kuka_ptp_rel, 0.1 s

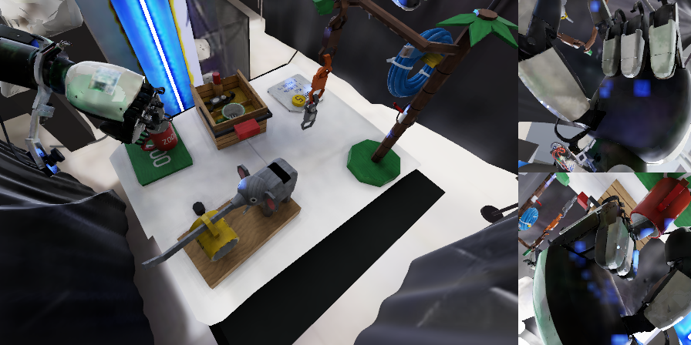R joints -66 -41 40 -8 50 -55, 281 -161 56, -23 35 -91, -76 -65 -6, 17, tips 15 93 76, 16 49 80, 15 73 13, 34 72 4, 50 73 -9. L joints 31 -35 61 27 -50 59, 494 231 255, 30 -49 -82, 49 -66 57, 34, tips 35 -105 68, 35 -44 70, 19 -73 9, 32 -72 -5, 47 -70 -19. Camera 668 -182 402, -41 33 -85, 60 80 2

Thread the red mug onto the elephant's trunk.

R: PTP_REL {A1 0.07, A2 0.04, A3 -0.16, A4 0.08, A5 -0.07, A6 -0.16}
R: GRIP(15.3)
L: GRIP(36.8)
